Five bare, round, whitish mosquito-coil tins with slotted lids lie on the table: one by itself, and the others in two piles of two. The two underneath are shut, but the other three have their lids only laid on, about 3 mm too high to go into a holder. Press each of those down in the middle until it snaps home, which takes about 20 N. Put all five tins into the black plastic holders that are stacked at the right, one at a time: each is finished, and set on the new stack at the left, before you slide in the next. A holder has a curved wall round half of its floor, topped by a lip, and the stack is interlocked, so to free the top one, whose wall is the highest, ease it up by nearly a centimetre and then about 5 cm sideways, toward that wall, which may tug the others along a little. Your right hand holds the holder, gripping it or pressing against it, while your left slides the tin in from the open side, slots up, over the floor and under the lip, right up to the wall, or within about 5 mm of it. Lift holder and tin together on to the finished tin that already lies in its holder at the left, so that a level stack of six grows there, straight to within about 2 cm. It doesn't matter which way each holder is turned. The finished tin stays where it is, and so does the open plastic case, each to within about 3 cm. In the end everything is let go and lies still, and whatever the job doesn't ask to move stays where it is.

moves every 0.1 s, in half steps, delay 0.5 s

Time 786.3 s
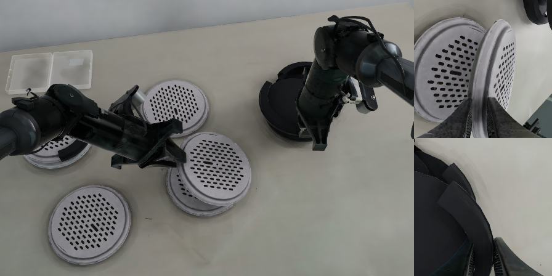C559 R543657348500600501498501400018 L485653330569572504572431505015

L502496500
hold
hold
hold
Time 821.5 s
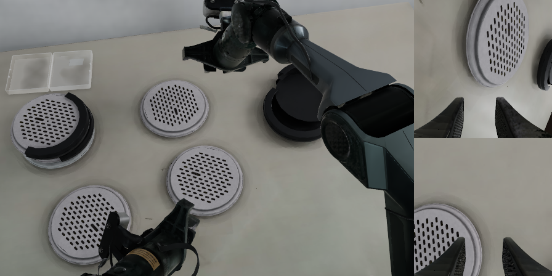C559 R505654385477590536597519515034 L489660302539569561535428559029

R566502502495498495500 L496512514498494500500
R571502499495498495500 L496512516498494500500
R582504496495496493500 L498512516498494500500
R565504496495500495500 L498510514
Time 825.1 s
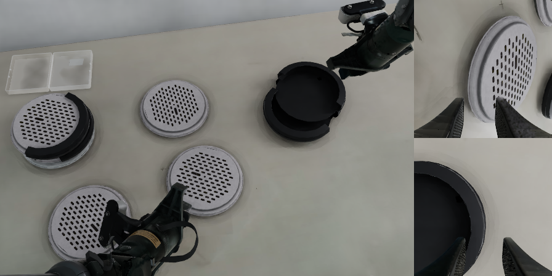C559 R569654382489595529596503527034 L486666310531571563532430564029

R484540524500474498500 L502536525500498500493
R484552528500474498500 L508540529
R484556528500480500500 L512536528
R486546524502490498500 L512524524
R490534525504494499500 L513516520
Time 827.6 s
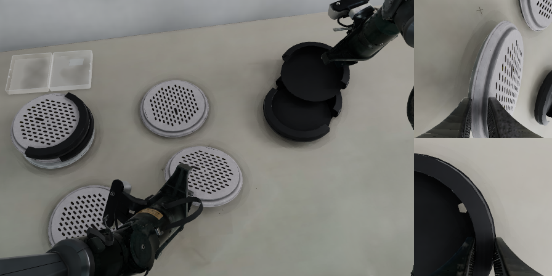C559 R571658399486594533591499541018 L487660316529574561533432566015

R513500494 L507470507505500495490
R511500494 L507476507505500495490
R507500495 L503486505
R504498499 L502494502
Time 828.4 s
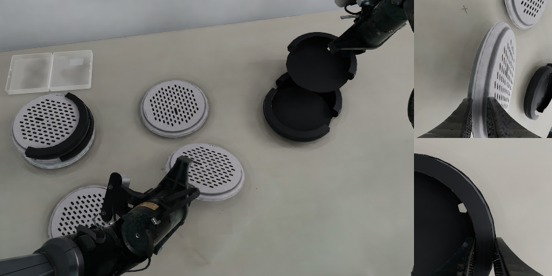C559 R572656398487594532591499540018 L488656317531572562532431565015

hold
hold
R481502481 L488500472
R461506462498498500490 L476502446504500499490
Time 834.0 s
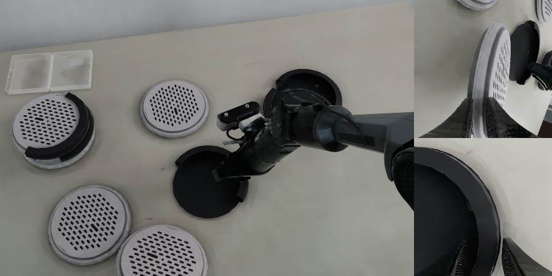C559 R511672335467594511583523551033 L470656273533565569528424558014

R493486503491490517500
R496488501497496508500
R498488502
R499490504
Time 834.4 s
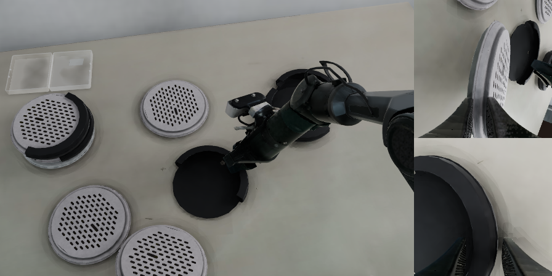C559 R510671337449585492569547555033 L470656273533565569528424558014

R499490504
R499492504
R500494502
hold
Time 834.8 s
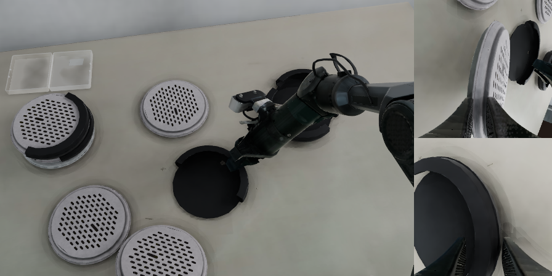C559 R510671337444582487565552555033 L470656273533565569528424558014

hold
hold
hold
R498500500500504500500 L504500525500504500490
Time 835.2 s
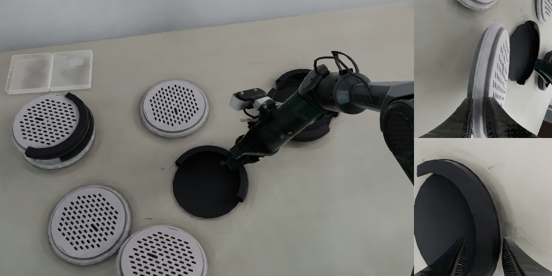C559 R510670338443581486564554555033 L470656273533565569528424558014

R498500500500508500500 L509498550500508500490
R498500500500512500500 L514500569500514500490
R500500498500514500500 L519500572498518500490
R500500498500514500500 L523500572498518498490
R500498498500516498500 L527498575498518498490
R500498498500512498500 L537500575498514498490
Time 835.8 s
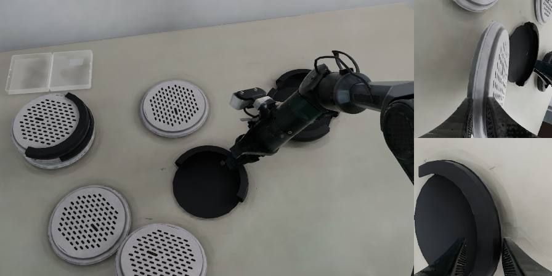C559 R509670338443581487564554555033 L470656277533564570528423558014

R500498498500508498500 L545500574498510498490
L540500557498506498490
R499500496 L533508548
R499500496 L530518541
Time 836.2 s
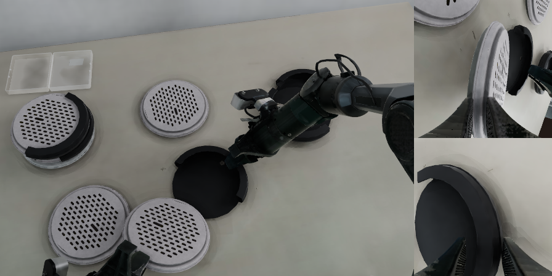C559 R509670338442581490567555550033 L472657290538564567533424555014

L522532530498500500508
L515540519
R496500497 L505552509498500500514
L501560504
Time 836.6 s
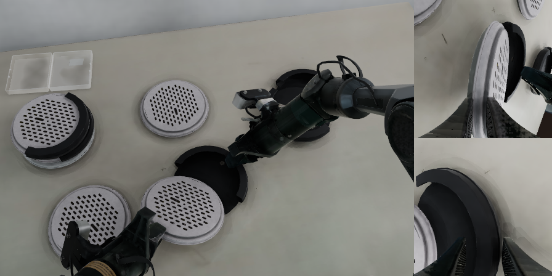C559 R509670338442581492568554549033 L478658300540564565535424554014

L493538491496500499514
L489512482498500498507
L491502491
R500500498 L502500502
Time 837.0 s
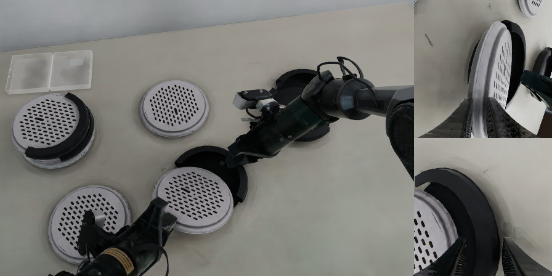C559 R509670338442581493569554548033 L481664304541564565535423554019

L517494521
R498500500 L529494533
L532498541
L530502541
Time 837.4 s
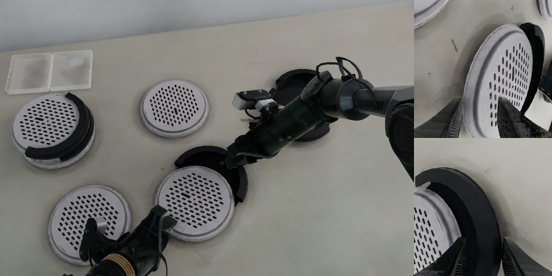C559 R509670338442581493569554548033 L479669303540565565535424555033

R498500500 L525502536
L522502530
L517502523
R498500498 L513504520
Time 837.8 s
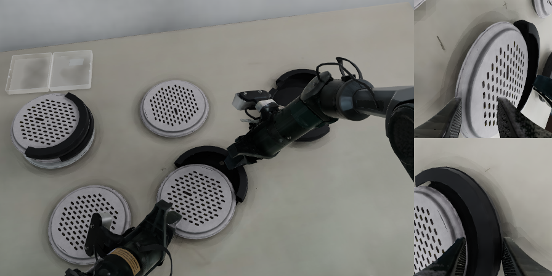C559 R509670338442581493569554548033 L483668307541564565533423554033

R500506500 L508504513
R502512502 L503504507
R504514501 L498496500
R506518499 L493492493
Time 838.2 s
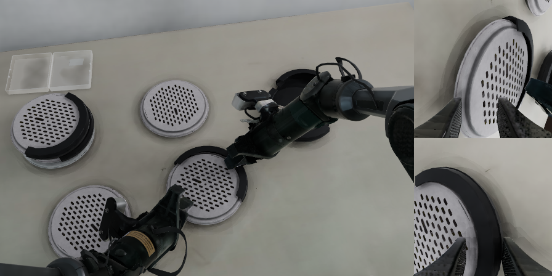C559 R509670338442581493569554548033 L487667313541564565534423554033

R506518499 L490482488
R505516497 L487474482
R504512499500498500467 L485464477
R504510499500498500467 L483460477
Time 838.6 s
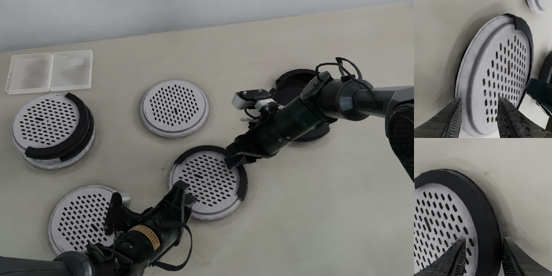C559 R509670338442581494570554548033 L488668314541564565534423554033

R505498497498498500478 L484456475
R505484497498500500478 L484454473
R505462497498500500478 L484454471
R505440497 L484454469
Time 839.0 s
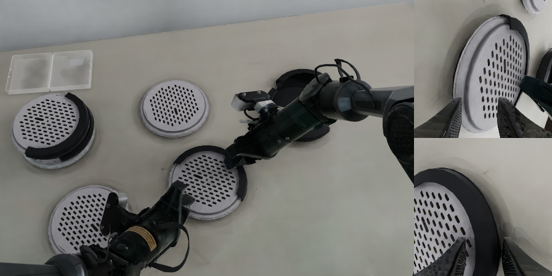C559 R509671338442581494569554548023 L486665313541564565535423554033

R503448496 L490470476
R500466500 L494486485
R502482502 L500496490
R502486502 L499498492
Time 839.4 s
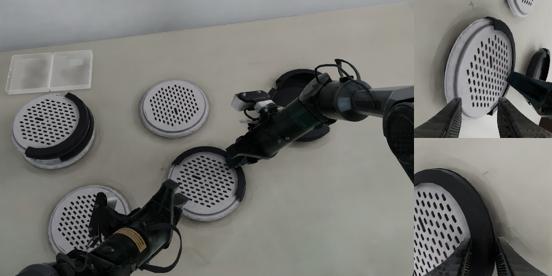C559 R509670338442581494569553548023 L484657310541564565534423554033

R501486504 L499498492
R499486504 L501498492
R501490504 L501498494
R502494502 L501498496
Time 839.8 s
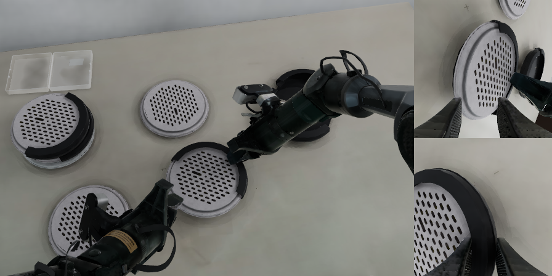C559 R509665337442581493570554547023 L483653308540564565534423554033

hold
hold
hold
hold
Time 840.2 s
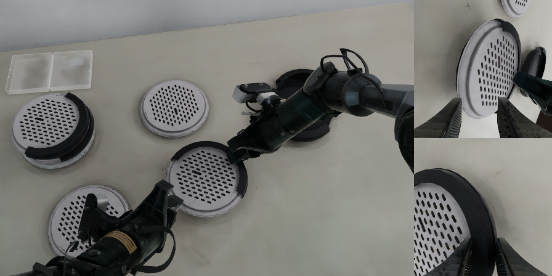C559 R509664338442581493569554548023 L483653307541565564535424555033

R477482507500508500490 L510494485502504498500
R452464511500514500490 L519488471502510498500
R456468509500514500490 L518488476502508498500
R446464508502514500490 L513488484502506498500
R442462511502516500490 L510492485502506498500
R431454516502522500490 L513492482502506498500
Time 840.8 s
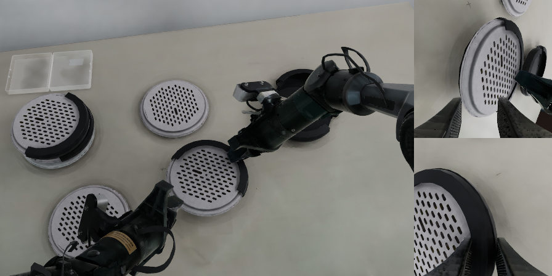C559 R508662338442581494570554547023 L484653305542565563535424555033

R443462514502518500490 L510494485
R441466515502520500490 L510492489502504498500
R435468516504520501490 L505492493502504498500
R424466521504524501490 L507492493
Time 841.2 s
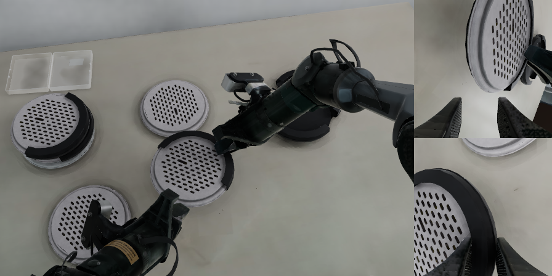C559 R501657340441581497573554542023 L486651302545564563537423553033

R439474517504520501490 L505494493
R434486518502522500490 L505496497
R426498519502524500490
R415504523502528500490
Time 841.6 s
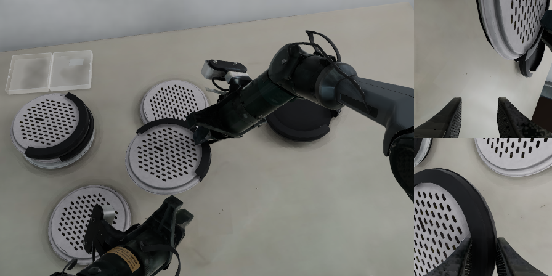C559 R491650341442581502577554534023 L487650300547564561537423551033

R434506518502522500490
R432504518502522500490
R424502521504522501490
R419502526504526503490
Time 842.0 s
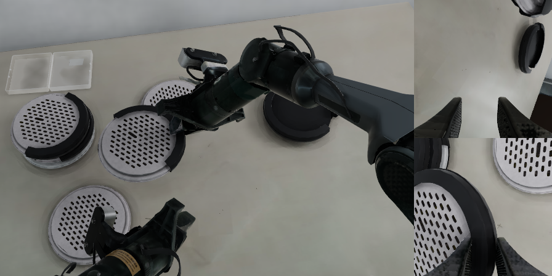C559 R480646343443581509580554525023 L488650299548563561538423551033

R412500523504526503490
R410502523504528503490
R418500522504524503490
R416502519504524503490
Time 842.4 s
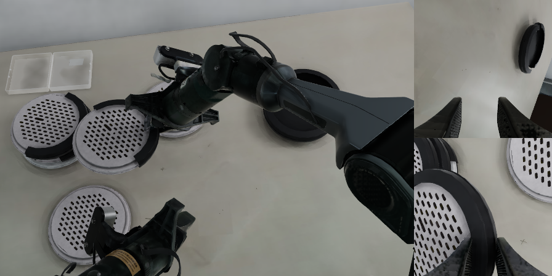C559 R469647345445582516584553515023 L488650299548563561538423551033

R414502519504524503490
R425502515504522503490
R427502511504520503490
R425502513504520503490
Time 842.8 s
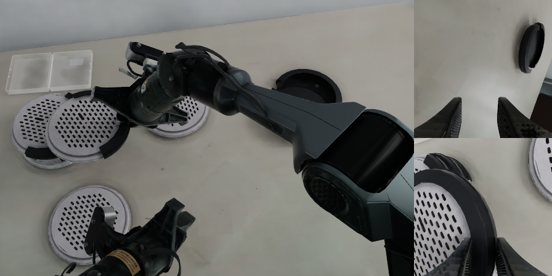C559 R455647348449582524585552502023 L488650299548563561538423551033

R436512510504518503490
R448522506502514502490
R467530503502506502490
R479530503
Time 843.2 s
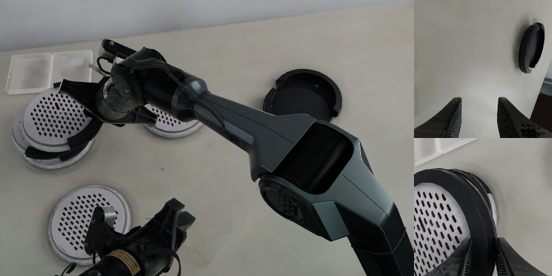C559 R444647351452583530585552491023 L488650299548563561538423551033

R486518502
R485506504506498503490
R488506502506498503514
R488506502506498503513
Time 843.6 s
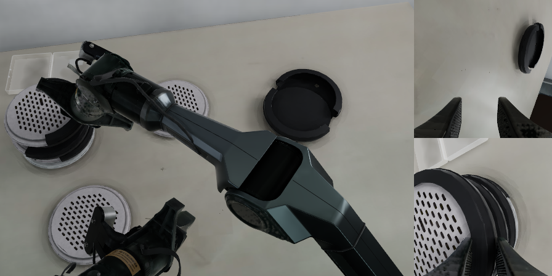C559 R436651352456583534584552483023 L488650299548563561538422550033

R488506502506500503510
R490508500
R494510499
R496512497
